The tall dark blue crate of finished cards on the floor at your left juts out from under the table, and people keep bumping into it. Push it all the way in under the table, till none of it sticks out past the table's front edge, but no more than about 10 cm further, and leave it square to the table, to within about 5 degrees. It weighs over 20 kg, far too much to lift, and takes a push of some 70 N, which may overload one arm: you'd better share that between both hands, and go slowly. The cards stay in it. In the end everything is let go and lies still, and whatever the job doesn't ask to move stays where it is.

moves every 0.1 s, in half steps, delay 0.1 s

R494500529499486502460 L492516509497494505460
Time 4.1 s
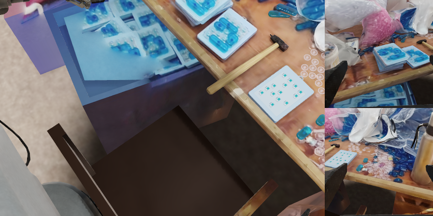C566 R570647264558526577580498440101e454658159 L474647395590524536537501407100e344661308

R488502561497472501460 L484532518495490509460
R494502548497478501460e571466464 L488526512496492507460e474474508
R488504546497478501460e572454460 L484530511493492507460e467464512
R479512557494470501460 L478540512494490510460
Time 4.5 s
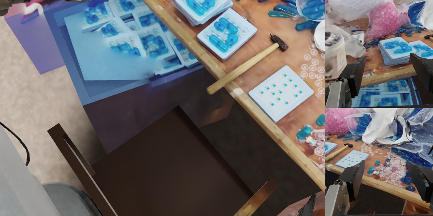C566 R569646272547527584587498451060e465655155 L472651398587528541542500409059e343660308

R484510544496478502460 L485528509496492507460
R485506543498480503467 L486528508495492509469e474470512
R471508558498470503481e586450483 L478534512494490510484e466458517
R480506544497478501495e573448481 L483530504495494509500
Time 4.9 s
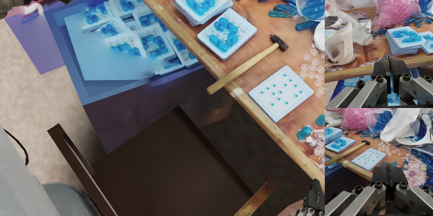C566 R564648284529529591595499470002e481648151 L468658401581536546549499413001e338654309

R480514540494478501500 L483528504496492507500
R466512554496472502500 L479534508495490509500e475466513
R478508543497478501500 L482528506493492507500e469454523
R474510543497478501500 L482530503494494510500
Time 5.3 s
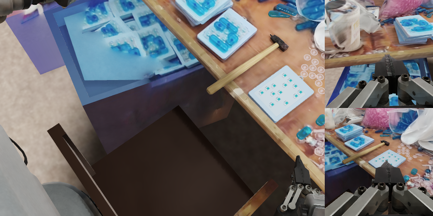C566 R558649294512532594599499488000e497639150 L464664403576541550555499417000e334649311

R466512552497472501500 L477534507494492510500
R472510541497478501500 L482526506496492507500e481466516
R472512541494480501500 L483526504496492507500e476456523
R460512550493476500500 L478536501494492510500
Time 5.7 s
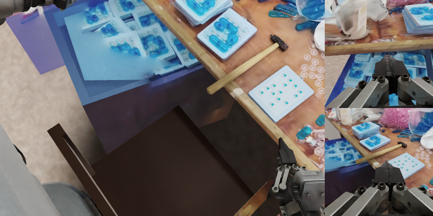C566 R552651303496534594600499504000e509634154 L460669404570547553560499420000e331644314

R464508546494478499500 L481530500493492507500
R463512545492482497500 L483526501494492506500e485464521
R454518547490482496500 L482526503496492507500e479454530
R446518549489480495500 L479532499496492510500
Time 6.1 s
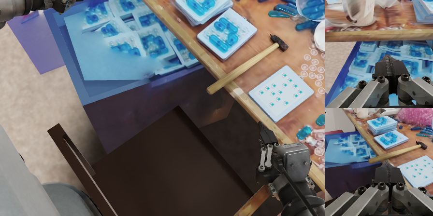C566 R545654311485539591599499517000e518636161 L456674406565552555565499424000e328639316

R469508530492488497500e530502531 L489520498497496505500
R468508529495490497500e528498527 L489518498496494502500e487466520
R457522532491486495500 L480524502497490501500e486460519
R440526540489482498500 L476534497495490504500
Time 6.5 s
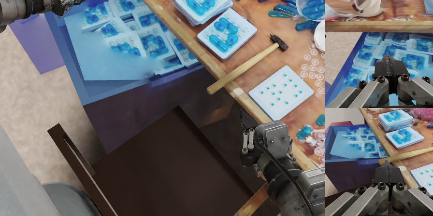C566 R537657318477545586596498527000e524638168 L453678406560556557569500428000e326634320

R463512526494490499500 L483524497496494502500
R464514525495490497500e524496529 L485520498497492501500e494482506
R453526530490486496500e530496539 L476526497496488502500e491478506
R440532536488484497500 L472534492495490504500
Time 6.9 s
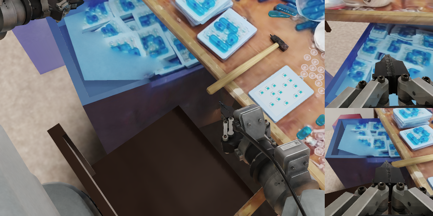C566 R527663325469552580593498537000e529641177 L448684406555558561575499433000e325630320

R463516522494490499500 L484518495499494502500
R461516521495488497500 L482518496499492502500
R453526527490486496500e528492546 L477524495496490502500e496492495
R437530534489482498500e535492557 L474528493496490502500e495492492
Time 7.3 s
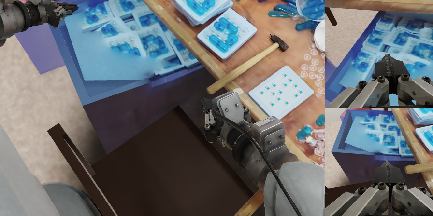C566 R520667329465557575590498544000e533643184 L444687406550559563578500438000e324629319

R465520518492490497500 L484518495497494501500
R463520517493494496500 L481520493497492501500
R453526523493492496500 L473522495497490501500
R431528528492488497500e521496550 L470528491496490502500
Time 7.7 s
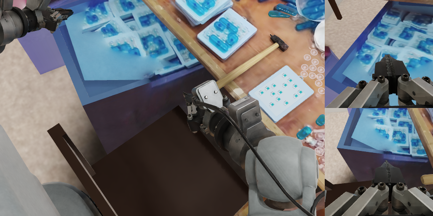C566 R509673335460563567586499552000e538642194 L439692405545561565582499443000e324629317

R460518515494494499500e522480530 L482518496498492503500
R462520512495496497500 L483518494499492502500
R450528516496498495500 L478522494497490501500
R429532520495496497500 L472528492496488502500
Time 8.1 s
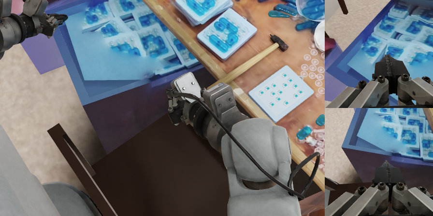C566 R500677339459566563584500554000e541641201 L435696404540563567586500449000e324630314

R455520508495496497500e530456528 L482518496497494501500
R456520506495496497500e523466531 L483518497497494501500
R450528509494496494500 L474524496499488502500
R428536510493494496500 L471530494496486502500
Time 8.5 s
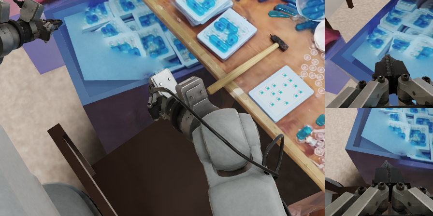C566 R492681342460568561583499555000e545635206 L431700403536564568588500453000e324631312

R456520506 L485520493497494501500
R458524503497496498500 L485518498500494500500
R450532505495498497500e511478547 L477524495500488500500
R431540502492496497500e513476562 L471532494497486501500
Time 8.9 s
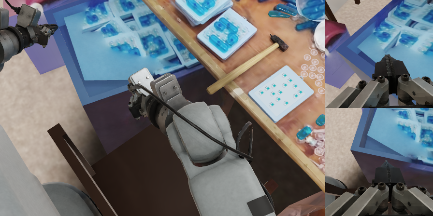C566 R480688344460571558582500557000e547633215 L426704402530565570592500461000e324633308

R458524500496496495500 L486518496500492500500
R461526499497498498500 L485518498500492500500
R453538499495500497500e497502543 L480524495500490500500
R435550495492498497500e496500556 L474530493500486500500
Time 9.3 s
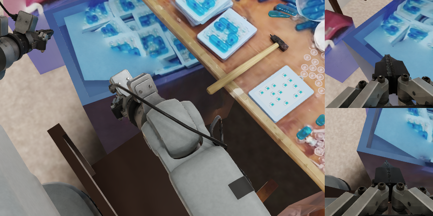C566 R471694344462574555582499558000e548632224 L422709401525565572594500467000e325635305

R463530496 L484520495500492500500
R465530495497498498500 L484520495498492499500
R458542495495502497500e492506540 L479524496500488500500
R444550489494500499500e490504550 L475528494500488500500
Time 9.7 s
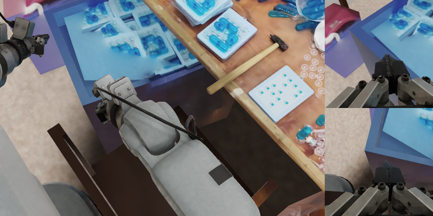C566 R462701344463576553582500558000e547633232 L417713400519565573597500474000e326637302

R465534492 L487520494500492500500
R477528495497500498500 L486516496500494500500
R477528495e496492533 L489514495500494500500
R472528492e500482538 L488514497500494500500
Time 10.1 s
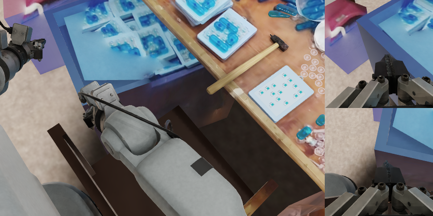C566 R455708343464578551582500557000e546634238 L414717399515565574598500480000e328639299

R484524492498500496500 L492512497
R487518494 L492510497500496500500
R484514495e500478531 L492508497e507510488
R488514497e503464537 L496506500500496500500
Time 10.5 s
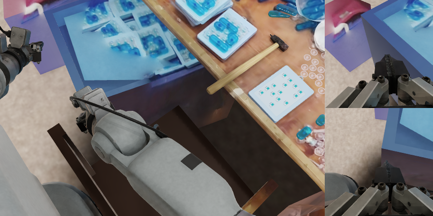C566 R451712342465579550582500557000e545632243 L412719399513565575599500483000e328640298

R494514499498498496500 L494506501
R493514496 L496506500
R490512496e498478529 L495508497500496500500
R494508499e500476523 L497506498
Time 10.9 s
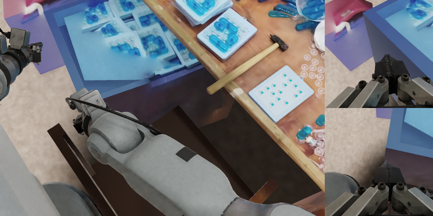C566 R449715341465580550582500557000e545628249 L411720399511565575599500485000e329642296

R503504499
hold
hold
hold
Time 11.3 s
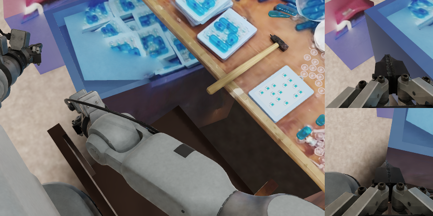C566 R449715341465580549582500557000e545626251 L411721398510565575599500486000e330643296

hold
R484508507 L505528496501502498500
R468518513500502500500 L510560495504502498500
R468520511 L506558494
R471522513e481508535 L509560494502500501500
R470526522500504500500e476510542 L515564498
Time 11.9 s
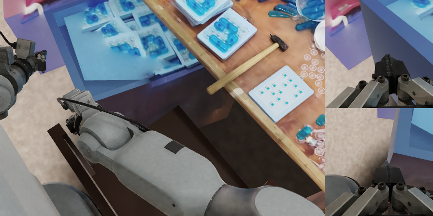C566 R444718343466580550582500557000e542630255 L412729398511563577599500486000e332646296

R476522516 L510558492
R476526516 L509556496503500499500
R475530522 L513566498506500499500
R478522520500502500500 L509560494
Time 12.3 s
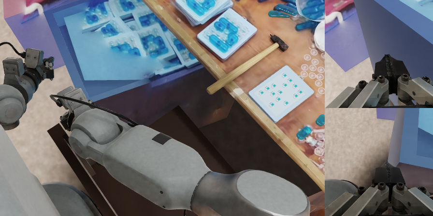C566 R439723347467580550583500556000e538632262 L415740398512561578599500486000e337653296

R482524522 L508556495502500501500e529530492
R479528527502504501500 L513564498506502499500
R480524521 L507558493
R485528521 L507558497502500501500
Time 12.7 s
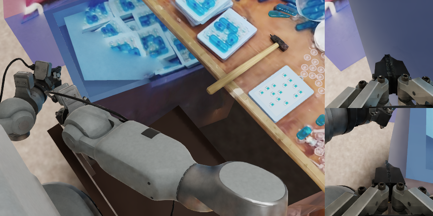C566 R435728352467579552584499554000e533637266 L417752397512559580599500485000e343660295

R486530531499502502500 L514566499504500500500
R490524524e477532502 L510558495
R493524526e477534500 L509556494502500501500
R491526534500504500500 L514562497506502499500e534530521
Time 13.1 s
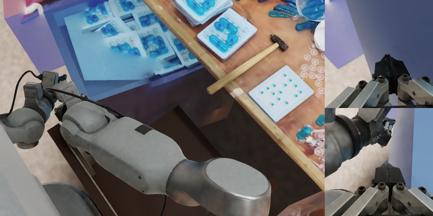C566 R432733357467579552584500554000e528641268 L419763396512557581599500485000e349665296

R495522530 L510558495e526522526
R495522530 L508558495502500501500
R499528537499504502500 L513564498
R497524528498506503500 L510556495502500501500
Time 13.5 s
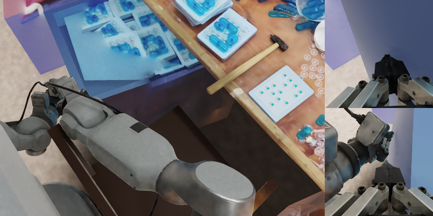C566 R431737364469579552585498553000e523648268 L422774396513555583599499485000e355670299

R503512514 L507524500
R511502509502502501500 L511502505501502498500e498500522
R521500511502504497500 L518492504e491498525
R532500513501506494500e510486506 L526486504502506497500
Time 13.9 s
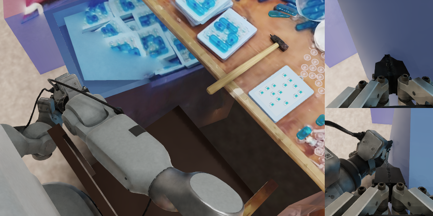C566 R431740366468579553586500552000e519655265 L423779396513554583599499485000e360673300

R546502524503508492500e511482509 L540480508503506492500
R560504532505508489500 L552474511504508490500
R571508541506510487500 L564468514506508490500
R585508548507512485500 L576462514508510486500
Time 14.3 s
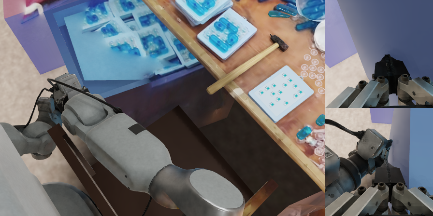C566 R431740366469579552586500551000e520653266 L423779396513555583599500485000e359673302

R593504548507514485500 L582458515508512486500
R603502547508516484500 L589454515508512484500e507504519
R609500548508516484500 L594452516508514484500
R612500550508516484500e521476504 L597450515509514485500
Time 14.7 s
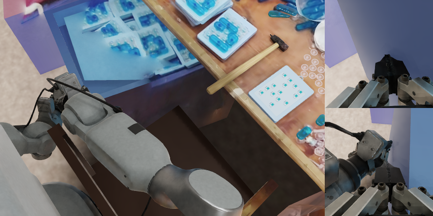C566 R431740367469579553586500552000e519654266 L423779396513554583599499485000e359673303

R614498552509518482500e524474503 L599446512509512485500
R616500553509516482500 L599444512509512485500
R614498552509516482500 L598446513508512484500
R612496548508516484500 L595448517508512484500
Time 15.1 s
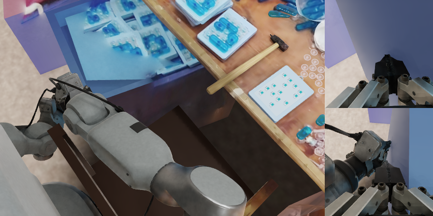C566 R433740367470579553586499551000e520652267 L425778395514554583599499484000e359673304

R627496557509518482500e525476497 L595448517509512485500
R614498552508514484500 L598446516509512485500
R611498552509514485500 L597446515509512485500
R612500555509516485500 L612440520511514483500e515510521
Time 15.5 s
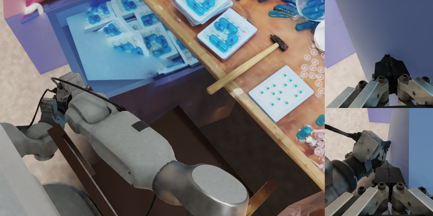C566 R434740367470579553586499551000e521650267 L426778395514554583599499484000e359673304

R615500554508516484500 L602448521509512485500
R616500553509516482500e520480498 L601448520508512484500
R620502557509516482500 L603444516509512482500
R632504565510518480500e518482497 L597442511509512482500
